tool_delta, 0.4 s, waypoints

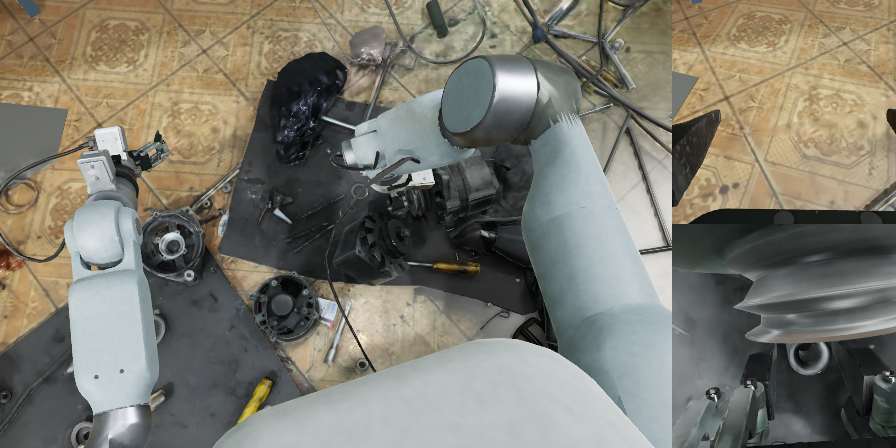R 131 1157 412, 20 98 1, 23 -4 -97, 39. L -378 964 478, -16 57 80, 98 1 19, 101. Camera 1183, 0 95 30, 100 0 0

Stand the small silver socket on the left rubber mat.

R500500500500500500461
